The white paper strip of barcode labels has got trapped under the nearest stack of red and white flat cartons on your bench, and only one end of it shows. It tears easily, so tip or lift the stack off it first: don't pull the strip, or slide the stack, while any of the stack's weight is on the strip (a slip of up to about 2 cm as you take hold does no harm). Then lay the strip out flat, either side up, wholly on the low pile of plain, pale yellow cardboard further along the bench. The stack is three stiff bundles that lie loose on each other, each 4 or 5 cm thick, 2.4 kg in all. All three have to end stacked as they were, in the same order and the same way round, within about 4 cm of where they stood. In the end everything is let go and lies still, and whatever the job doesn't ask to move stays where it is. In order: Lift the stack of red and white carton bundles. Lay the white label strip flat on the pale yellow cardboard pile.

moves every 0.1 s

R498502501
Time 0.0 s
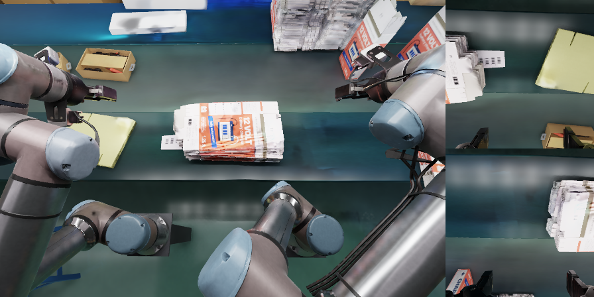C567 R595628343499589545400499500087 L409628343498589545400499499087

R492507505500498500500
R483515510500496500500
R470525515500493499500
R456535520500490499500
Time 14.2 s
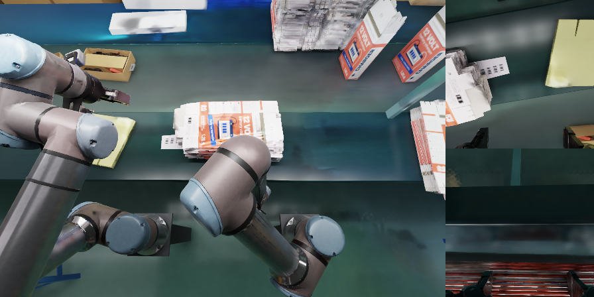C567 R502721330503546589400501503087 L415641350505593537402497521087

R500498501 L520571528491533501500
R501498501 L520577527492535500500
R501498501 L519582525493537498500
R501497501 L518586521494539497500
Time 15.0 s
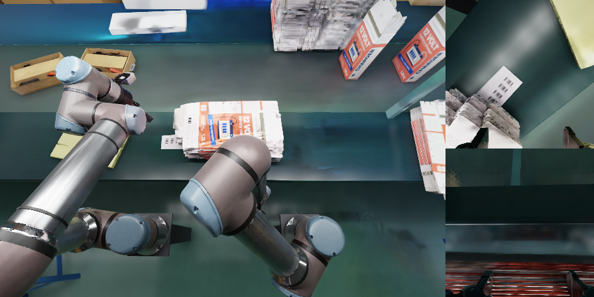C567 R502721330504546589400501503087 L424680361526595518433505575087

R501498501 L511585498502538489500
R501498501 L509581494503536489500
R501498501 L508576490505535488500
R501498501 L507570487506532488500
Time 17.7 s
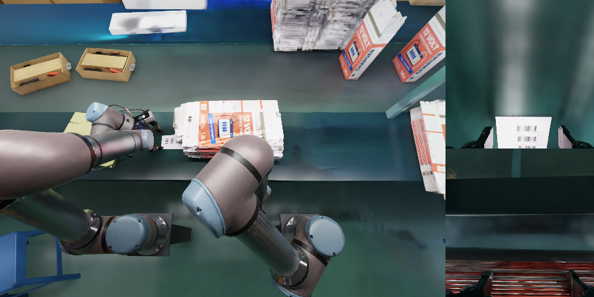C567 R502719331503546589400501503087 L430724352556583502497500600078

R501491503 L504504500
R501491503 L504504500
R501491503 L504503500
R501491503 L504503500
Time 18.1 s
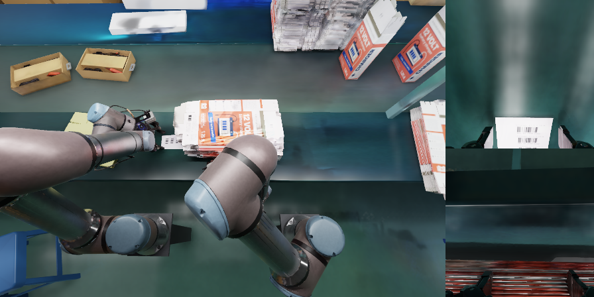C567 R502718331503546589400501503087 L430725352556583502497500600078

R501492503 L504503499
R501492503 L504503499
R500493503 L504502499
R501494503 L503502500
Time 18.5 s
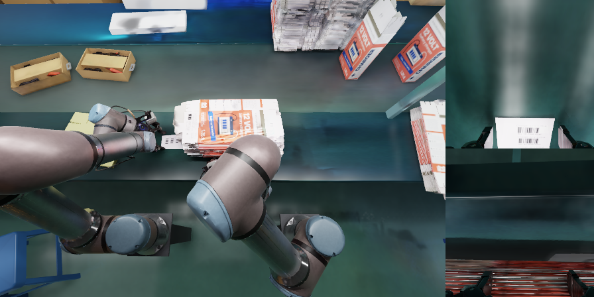C567 R502716332503546589400501503087 L431725352556582502497500600078

R501494503 L503501500
R501495503 L502502500
R501494502 L502502500
R501494502 L502502500
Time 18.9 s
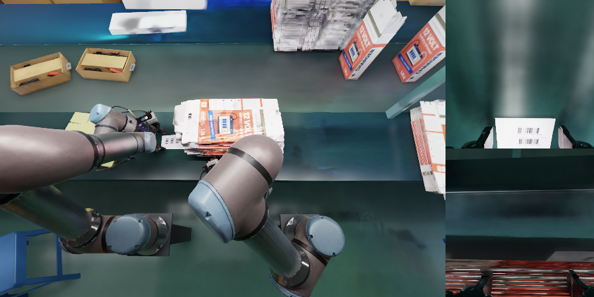C567 R502715332503546589400501503087 L432726352556582502497500600078

R501494502 L503502500
R501495502 L503501500
R501495502 L503501500
R500495503 L502501500
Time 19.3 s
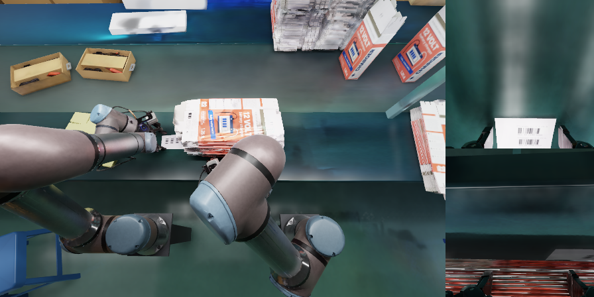C567 R502715332503546589400501503087 L432726352556582502497500600078

R500495503 L502501500
R500494503 L502502500
R501495502 L502501500
R501496502
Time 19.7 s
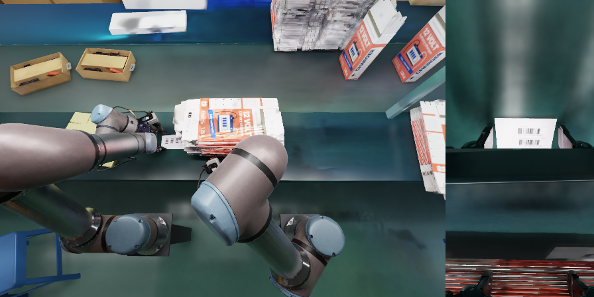C567 R502714333503546589400501504087 L432727352557582502497500600078

R501497502
R501497501
R501498501
R501498501
R501498501
R501498501
R501498501
R501498501 L499501500
R501498501 L499502499
R501498501 L499502499
R500498501 L499503500
R500498501 L499504500
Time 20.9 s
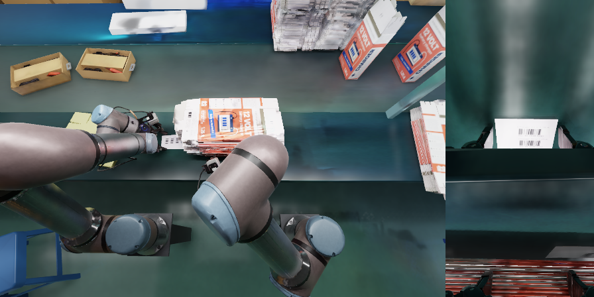C567 R502714333503546589400501503087 L433727352556583502497500600078

R500498502 L499503500
R501498501 L499503500
R501498502 L499503500
R501498501 L499503500
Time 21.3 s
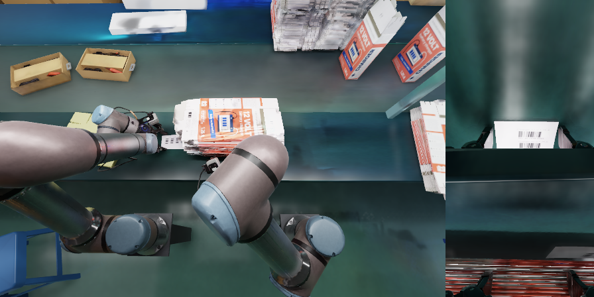C567 R502714333503546589400501503087 L433728352556583502497500600078

R501498502 L500503500
R500498501 L500504500
R500498501 L500500500
R500498501
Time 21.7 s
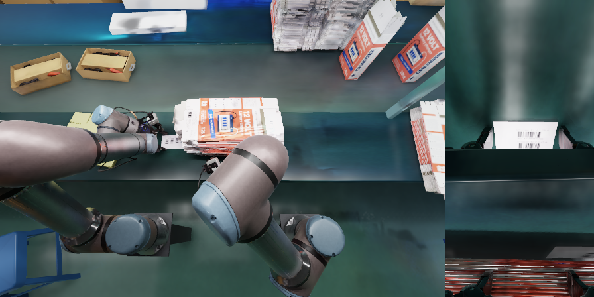C567 R502714333503546589400501503087 L433728352557582502497500600078

R501498501 L500499500
R501498501 L499498500
R501498501 L499497500
R501498501 L499496500
R500498501 L500496501
R500498501 L500497501501500500460
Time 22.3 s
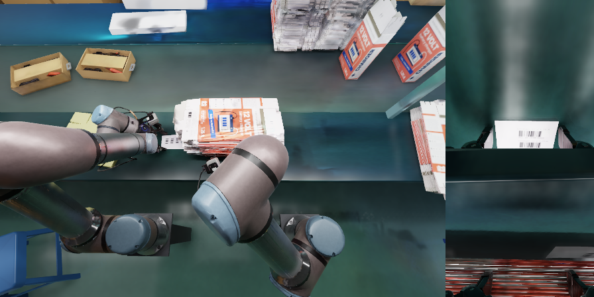C567 R502714333503546589400501503087 L433727352556583502497500600078

R500498501 L500499501501500500460
R500498501 L500499501501500500460
R501498501
R501498502 L500500500500500500460
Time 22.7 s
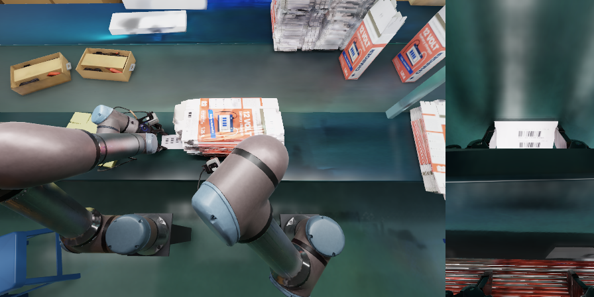C567 R502714333504546589400501503087 L433727352556583502497500600070

R501498502 L500500500500500500460
R500498502 L500500500500500500460
R500498501
R500498501
R500498501
R500498501
R500498501
R500498501 L498499500
R500498501 L497498500
R500498501 L491498499499501500490
R500498502 L485498499
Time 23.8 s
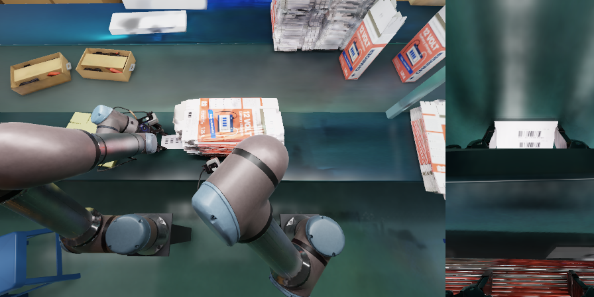C567 R502714333504546589400501504087 L432727352556583502497500600070

R501498502 L481498500
R500498502 L478499499500503500490
R500498501 L476499499500504500490
R500498501 L475499499500505500490
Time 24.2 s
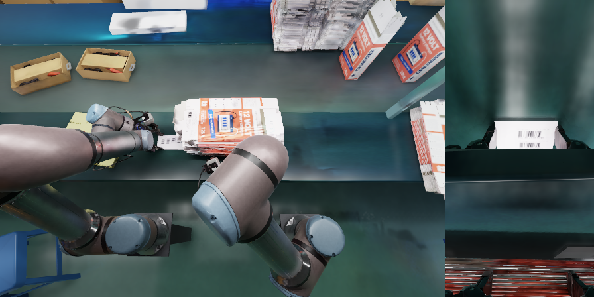C567 R502714333504546589400501503087 L428727351556583501499500600070

R500498501 L475499499500505500490
R500498501 L480500499500504500490
R500498501 L480500499500505500490
R500498501 L479500499500505500490
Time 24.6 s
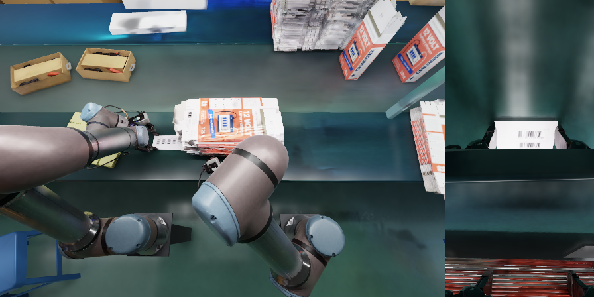C567 R502714333504546589400501504087 L422727351556583498503500600070

R500498502 L477499498500506500490
R501498502 L476499498500506500490
R500498502 L480499498500505500490
R500498501 L480498498500505501490
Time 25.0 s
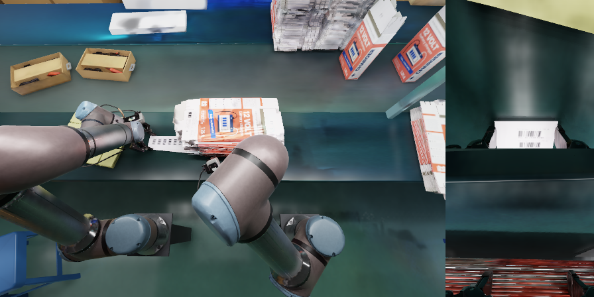C567 R502714333504546589400501504087 L417727351556583496507500600070

R500498501 L479496499500505501490
R500498501 L478495499500506502490
R500498501 L476493499500506502490
R500498501 L479493499500506502490
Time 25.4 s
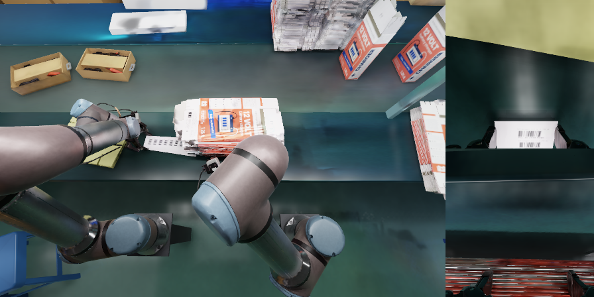C567 R502714333504546589400501503087 L413726350555583493512500599070

R500498501 L479492499500505503490
R500498502 L479492499501504503490
R501498502 L478491499501504504490
R500498502 L477490499501504504490
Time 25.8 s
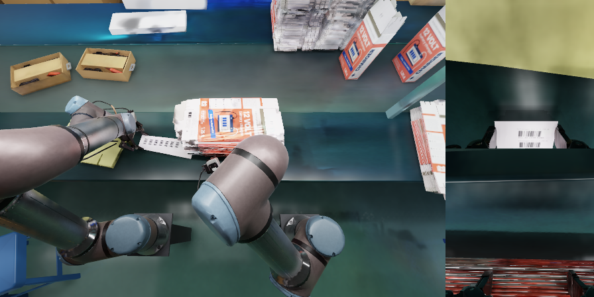C567 R502714333504546589400501504087 L407724350552585491517500599070

R500498502 L479491499501503504490
R500498501 L479491499501503503490
R500498501 L478491499501502503490
R501498501 L477491499501501503490
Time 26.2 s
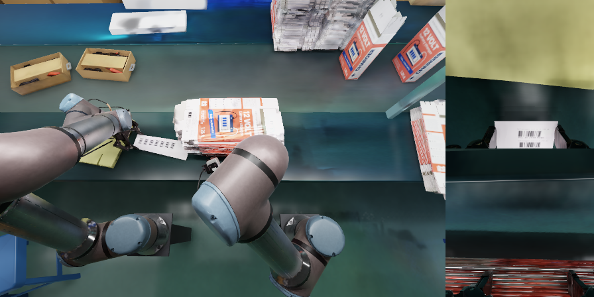C567 R502714333504546589400501503087 L402722350550586490519500598070

R501498501 L476491499501501504490
R501498501 L476491498501500504490
R500498501 L479492499501500503490
R500498501 L480493499
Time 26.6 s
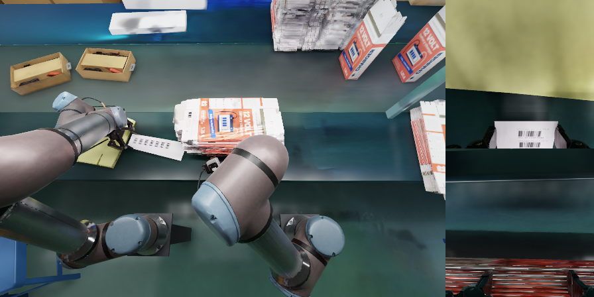C567 R502714333503546589400501503087 L397720349547588491520500598070

R500498501 L480494499500500502490
R501498501 L481495499
R501498501 L481496499
R501498501 L482496499500500502490
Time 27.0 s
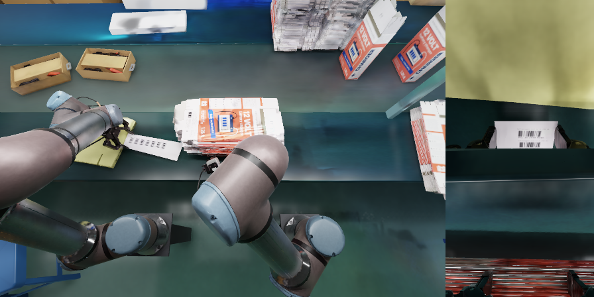C567 R502714333503546589400501503087 L392719349546588491520500598070

R501498501 L484497499
R500498501 L485498499
R500498501 L488498499
R500498501 L489498499
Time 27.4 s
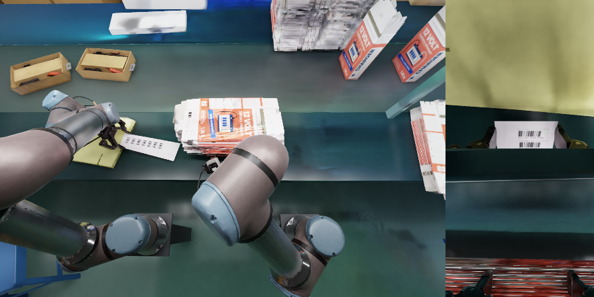C567 R502714333503546589400501503087 L389718349545589491520500598070

R501498501 L490498499
R501498501 L491497499
R501498501 L491497500
R501498501 L492497500
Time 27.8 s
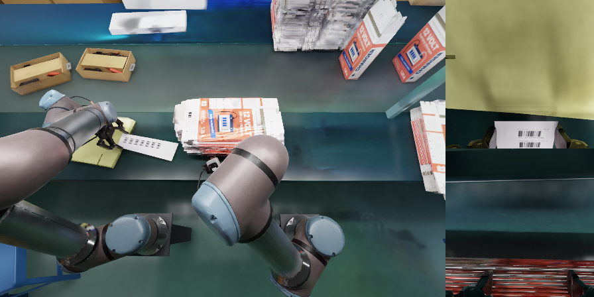C567 R502714333503546589400501503087 L387718349545589491520500598070

R500498501 L493497500
R500498501 L493498500
R500498501 L494498500
R501498501 L494498499
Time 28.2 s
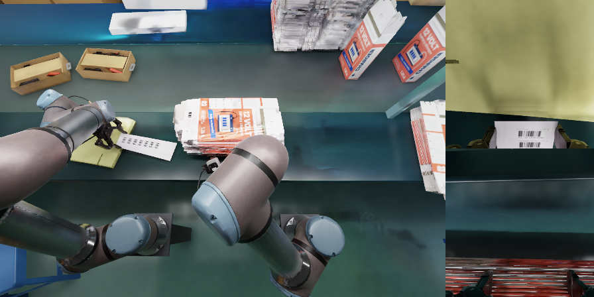C567 R502714333503546589400501503087 L385717349545589491520500598070

R501498501 L495498499
R501498501 L495498499
R501498501 L495498500
R500498501 L495498500
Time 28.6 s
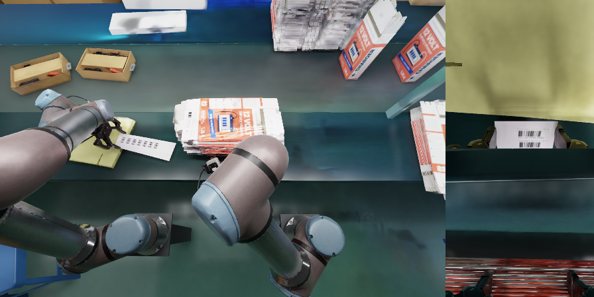C567 R502714333503546589400501503087 L384717349545589491520500598070

R500498501 L495498500
R500498501 L495498500
R501498501 L495499500
R501498501 L495499500
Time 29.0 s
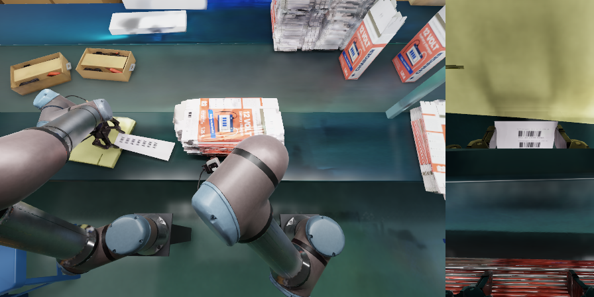C567 R502714333503546589400501503087 L383716349545589491520500598070

R501498501 L496499500
R500498501 L496499500
R500498501 L497499500
R500498501 L498499500
